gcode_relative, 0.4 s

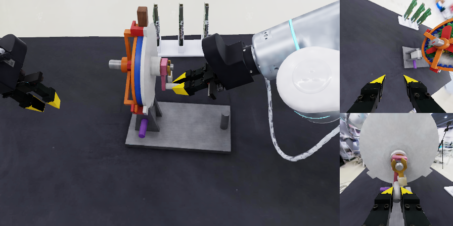R 674 -12 151, 13 86 -49, 99 -15 0, 14. L 622 272 171, 18 -43 -89, -19 -90 40, 39. Camera 128 17 686, 66 0 -75, -4 -100 -3

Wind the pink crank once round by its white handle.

T1 G91 G1 X7.5 Y-1.3 Z0.2 A0.0 B0.0 C0.0 S0.0
T2 G91 G1 X0.0 Y0.0 Z0.0 A0.0 B0.0 C0.0 S39.2
